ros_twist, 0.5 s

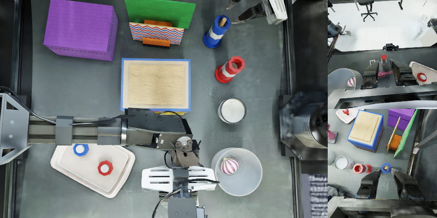R 279 -189 167, -17 55 -82, 96 28 -1, 29. L -184 -47 153, -77 1 -64, 1 100 0, 33. Camera -5 -1 700, 8 -3 -100, 0 -100 3

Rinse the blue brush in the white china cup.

right_twist: {linear: {x: 0.001, y: 0.010, z: -0.041}, angular: {x: 0.00, y: -0.07, z: 0.00}}
right_gripper: {position: 0.030}
left_twist: {linear: {x: 0.000, y: 0.000, z: 0.000}, angular: {x: 0.00, y: 0.00, z: 0.00}}
left_gripper: {position: 0.034}
